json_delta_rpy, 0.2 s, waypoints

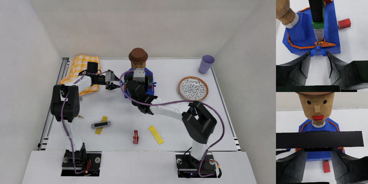R 401 2 181, 97 0 -23, -1 -100 0, 52. L 441 121 106, 11 -95 -28, -96 -3 -29, 39. Camera -139 -17 935, 53 2 -85, 1 -100 -2

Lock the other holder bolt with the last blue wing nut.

{"right": {"position": {"x": -0.6, "y": -0.3, "z": 0.1}, "rotation": {"roll": -0.6, "pitch": 0.1, "yaw": -0.2}, "grip": 0.12}, "left": {"position": {"x": -1.0, "y": 0.1, "z": -0.9}, "rotation": {"roll": 0.4, "pitch": 0.2, "yaw": 0.0}, "grip": 0.00}}
